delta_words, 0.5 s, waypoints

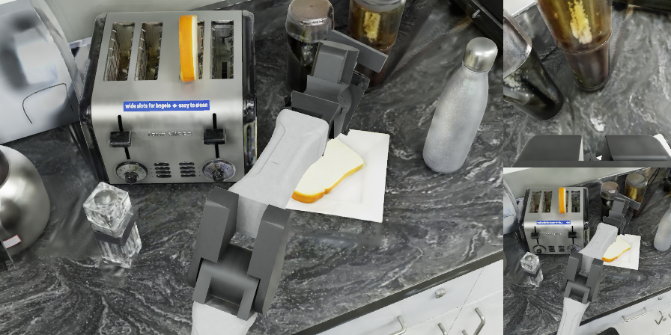R 126 844 756, 29 58 76, 87 17 -46, 0. Camera 905, -1 79 61, 100 1 0

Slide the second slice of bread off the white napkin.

R left 8 down 33 near 13 tipnear 4 tipleft 2
